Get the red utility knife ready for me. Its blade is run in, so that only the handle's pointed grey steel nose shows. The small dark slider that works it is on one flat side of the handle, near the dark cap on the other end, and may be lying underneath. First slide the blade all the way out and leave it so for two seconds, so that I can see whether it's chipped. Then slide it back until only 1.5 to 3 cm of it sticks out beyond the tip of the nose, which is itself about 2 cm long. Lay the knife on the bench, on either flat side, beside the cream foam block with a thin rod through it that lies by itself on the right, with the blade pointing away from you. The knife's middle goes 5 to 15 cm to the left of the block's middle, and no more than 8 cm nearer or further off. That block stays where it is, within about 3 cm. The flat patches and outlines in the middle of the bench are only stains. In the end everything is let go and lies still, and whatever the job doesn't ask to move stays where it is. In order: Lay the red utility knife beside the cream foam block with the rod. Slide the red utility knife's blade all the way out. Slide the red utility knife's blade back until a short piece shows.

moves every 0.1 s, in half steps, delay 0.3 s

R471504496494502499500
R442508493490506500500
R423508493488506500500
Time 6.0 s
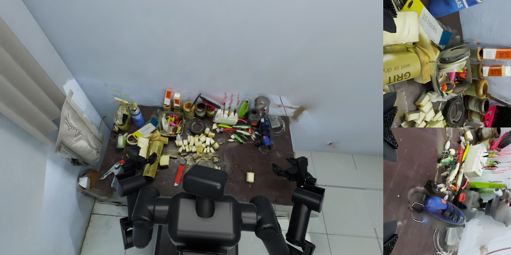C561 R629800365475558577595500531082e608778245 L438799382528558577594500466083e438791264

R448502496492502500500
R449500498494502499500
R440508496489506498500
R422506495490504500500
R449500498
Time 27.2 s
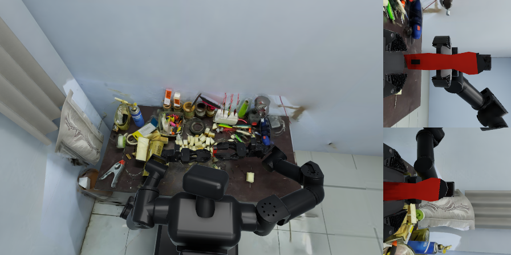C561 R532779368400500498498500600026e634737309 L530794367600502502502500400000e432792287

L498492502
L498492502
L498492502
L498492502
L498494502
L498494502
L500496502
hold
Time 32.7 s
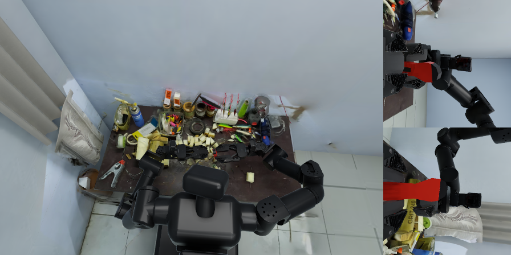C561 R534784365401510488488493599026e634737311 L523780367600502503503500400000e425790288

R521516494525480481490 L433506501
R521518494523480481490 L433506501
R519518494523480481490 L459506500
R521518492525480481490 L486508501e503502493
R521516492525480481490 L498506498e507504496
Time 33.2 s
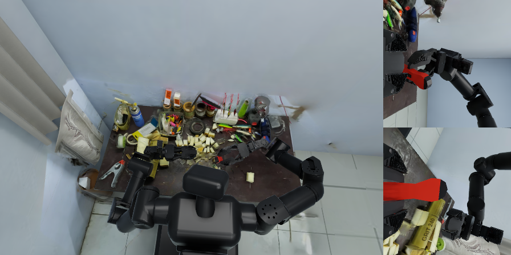C561 R540791360409533474466477591026e633734313 L507780367600502503503500400000e419786284

R518516490523478481490 L498504498
R518516490523478481490e502496498 L498504498
R518516490525478481490e503496495 L500504498
R516516491523480483490 L500504498
R518518488523480481490 L500504498
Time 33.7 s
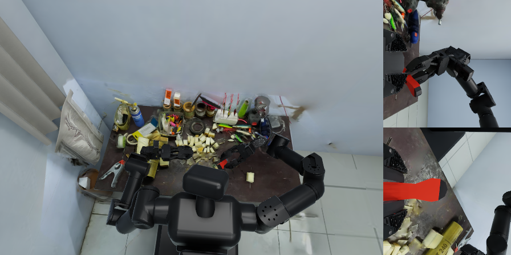C561 R546798357422553466445470578026e632731315 L503780367600503503503500400000e418786283

R518518490523480481490 L498506498
R516516491523480483490 L498506498
R516516489523480483490 L498504500
R516518489523480481490
R516518489523478481490
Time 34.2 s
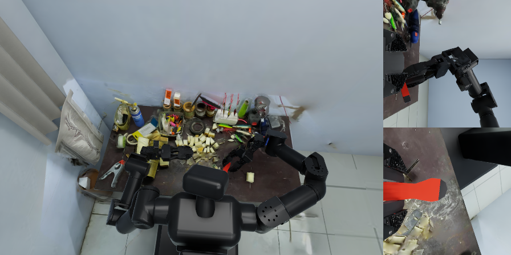C561 R552806353442574465425468558026e633729314 L503780367600503503503500400000e418786282

R516516487523478481490
R518518486523480481490
R517520484521478482490
R517520484521478482490
R517520484523478481490
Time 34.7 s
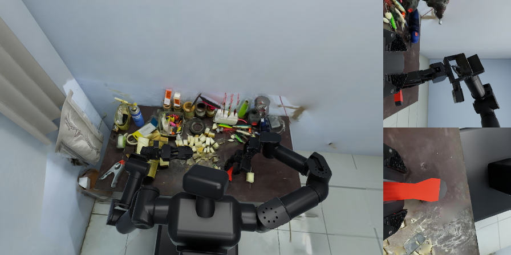C561 R558813349467591475409476533026e634726312 L503780367600503503503500400000e418786282

R517520482520478480490e507512486
R516522480520478480490e506514489
R511528484519482484490
R509530484514484487490
R505522487507490493490
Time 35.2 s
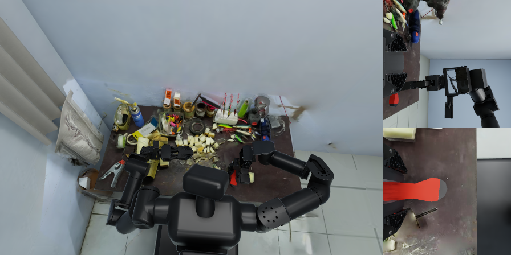C561 R564820346490599490401491509026e635727310 L503780367600503503503499400000e418786282

R500518492504496497490
R501520496
R499520496502498500490
R502516498
R500512498500498500490
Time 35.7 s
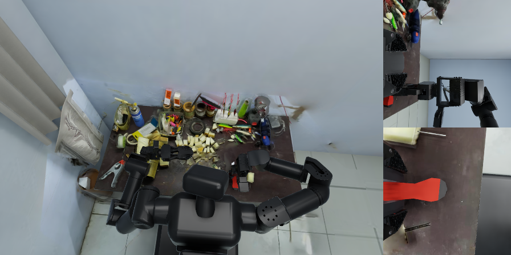C561 R566826344499600499400499499026e636729309 L503780367600503503503499400000e418786282

R500506498
R500506500
R500510500
R500512500
R500512500
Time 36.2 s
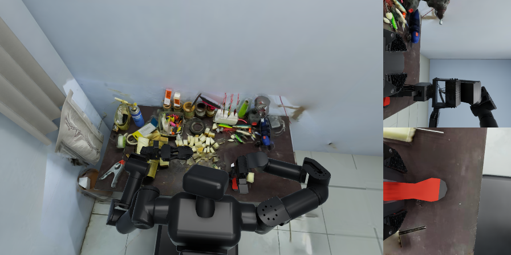C561 R566830343500600500400500498026e635730310 L503780367600503503503499400000e418786282

R500508498
R500504498
hold
hold
hold
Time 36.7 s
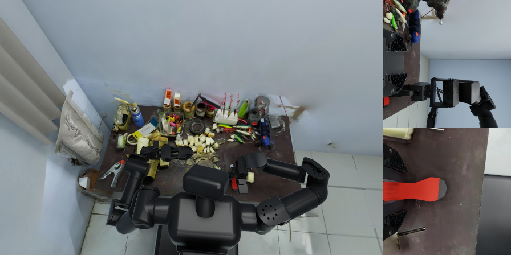C561 R566831343500600501400500498026e635731310 L503780367600503503503499400000e418786282

R500500500500500500524
R500500500500500500524
R500500500500500500521
R500500500500500500509
hold
hold
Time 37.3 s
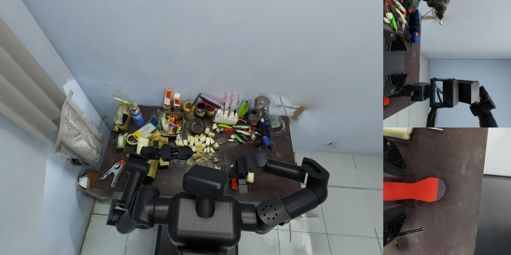C561 R566832343500600500400500498039e635731310 L503781367600503503503499400000e418786282

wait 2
R500484502
R500466500
R501444504
R499432504
R500424508
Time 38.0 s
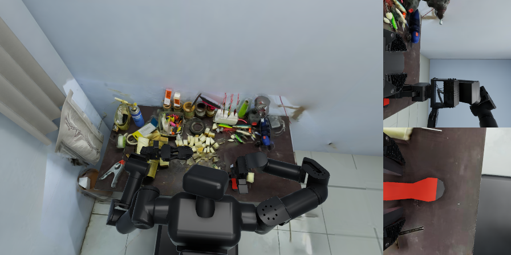C561 R566830343500600500400500498048e635730310 L503781367600503503503499400000e418786282

R499420506
R499450506
R499482506
hold
hold
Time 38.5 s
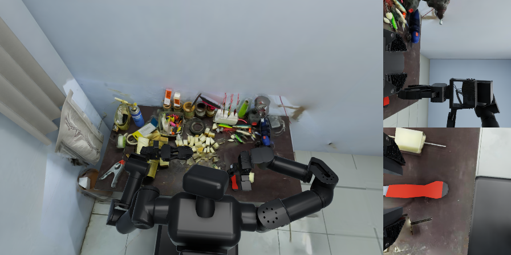C561 R566813343500600499400500498048e637725307 L503781367600503503503499400000e418786282

hold
hold
hold
hold
hold
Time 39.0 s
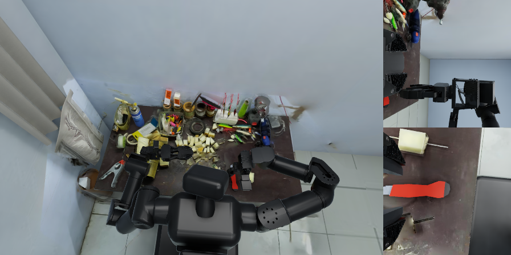C561 R566812343500600500400500498048e637724307 L503781367600503503503499400000e418786282

hold
hold
hold
hold
hold
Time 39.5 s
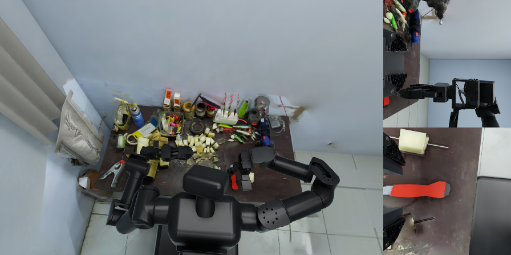C561 R566812343500600500400500498048e638724306 L503781367600503503503499400000e418786282

hold
hold
hold
hold
hold
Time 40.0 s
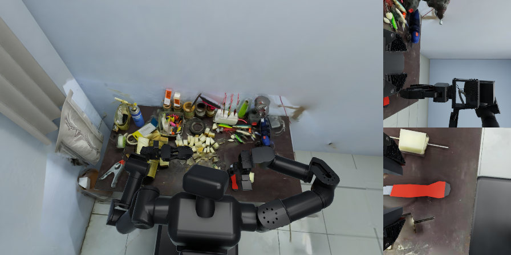C561 R566812343500600500400500498048e638724306 L503781367600503503503499400000e418786282

done
